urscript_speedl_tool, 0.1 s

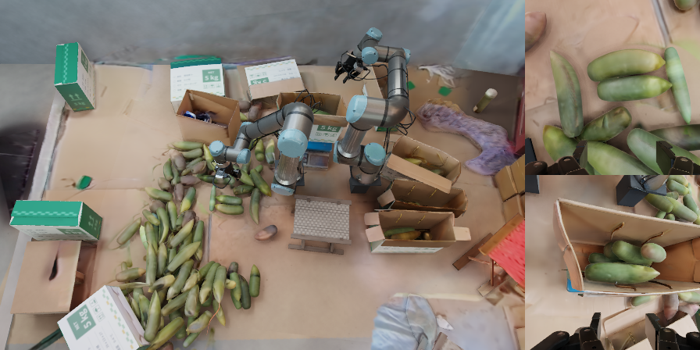R 425 1570 1383, -40 91 -11, -92 -39 7, 50. L -173 1825 908, 15 99 -3, -95 15 28, 73. Camera 2039, 0 89 45, 100 0 0

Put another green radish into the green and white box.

speedl(in_tool([0.000, 0.000, 0.000, 0.00, 0.00, 0.00]), a=5) # right
rq_move(110) # right
speedl(in_tool([0.045, -0.165, 0.192, 0.04, -0.01, -0.25]), a=5) # left
rq_move(41) # left
